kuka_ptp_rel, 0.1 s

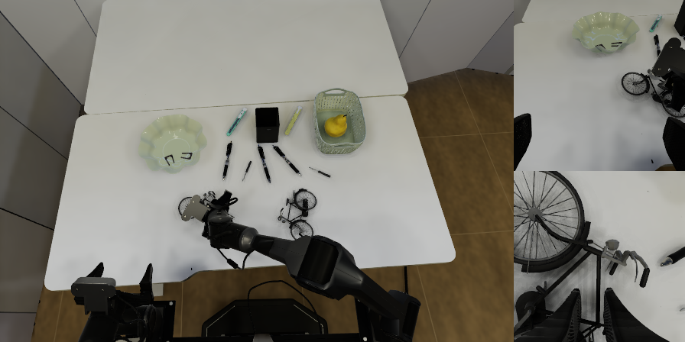R joints 64 136 -98 -41 38 31, 308 148 34, 55 21 -81, 77 -50 39, 15. L joints 1 -2 -27 0 65 4, 101 311 230, 84 2 -54, -2 -100 -6, 100. Camera 3 14 960, 42 0 -91, -1 -100 -1

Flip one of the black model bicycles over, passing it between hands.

R: PTP_REL {A1 -0.12, A2 0.35, A3 -0.31, A4 0.03, A5 -0.07, A6 -0.10}
R: GRIP(14.6)
